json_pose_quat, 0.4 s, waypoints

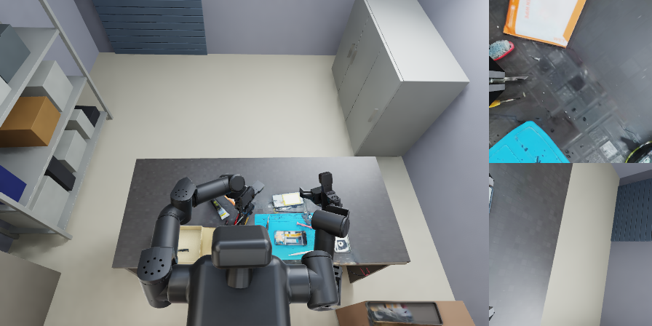R 464 -323 219, 79 23 -57, 29 -96 1, 107. L 398 -20 24, 1 1 -100, -62 -78 -1, 7. Camera -127 -1 1329, 54 -1 -84, 0 -100 2
{"right": {"position": [0.464, -0.323, 0.219], "rotation": [0.062, -0.876, -0.131, -0.461], "gripper": 0.107}, "left": {"position": [0.398, -0.020, 0.024], "rotation": [0.004, -0.944, 0.329, -0.002], "gripper": 0.007}}

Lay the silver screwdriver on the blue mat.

{"left": {"position": [0.399, -0.019, 0.064], "rotation": [0.004, -0.945, 0.328, -0.002], "gripper": 0.001}}
